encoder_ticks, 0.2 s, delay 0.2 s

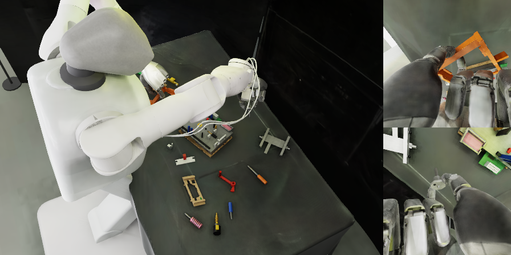R joints 104 5 -52 45 -56 26 -17, 599 -46 115, -9 -34 -94, -100 -1 10, 26, tips -48 -79 197, -46 -112 198, -27 -77 97, -8 -79 92, 11 -86 81. L joints 135 -49 -87 123 -125 -23 -11, 303 204 85, 18 5 -98, 61 -79 8, 13, tips -44 82 192, -45 103 191, -27 78 98, -5 79 94, 13 85 84. Camera -59 -776 1223, 29 53 -80, 89 -46 1
3230,2102,1453,2556,1408,2339,1856,26,-48,-79,197,-46,-112,198,-27,-77,97,-8,-79,92,11,-86,81,3582,1491,1057,3453,627,1788,1920,13,-44,82,192,-45,103,191,-27,78,98,-5,79,94,13,85,84

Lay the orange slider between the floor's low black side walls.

3230,2102,1453,2556,1408,2339,1856,0,-49,-79,197,-46,-113,198,-27,-77,97,-8,-79,92,11,-86,81,3543,1611,1225,3405,748,1824,1988,0,-44,82,192,-45,104,192,-27,78,98,-5,79,94,13,85,84
